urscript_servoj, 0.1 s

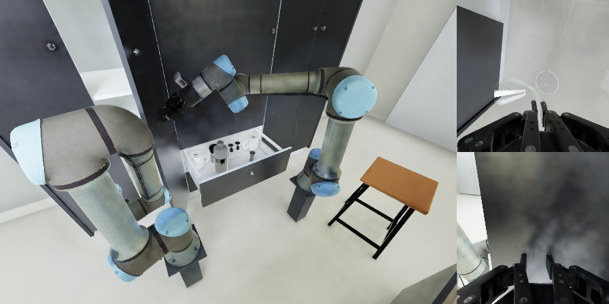R joints 140 -83 90 -151 -71 156, 283 297 483, 25 80 -55, 97 -18 17, 35. L joints 104 -81 160 -186 -76 -87, 252 652 -11, 20 30 -93, -95 -19 -27, 8. Camera -400 377 821, 68 -37 -63, -48 -88 0
servoj([2.4424, -1.4496, 1.5631, -2.6389, -1.2387, 2.7187]) # right
rq_move(154) # right
servoj([1.8129, -1.4164, 2.7901, -3.2409, -1.3268, -1.5098]) # left
rq_move(230) # left

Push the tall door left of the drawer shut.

servoj([2.4678, -1.4105, 1.5202, -2.6475, -1.2904, 2.7579]) # right
servoj([1.8112, -1.4165, 2.7905, -3.2407, -1.3248, -1.5687]) # left
rq_move(255) # left
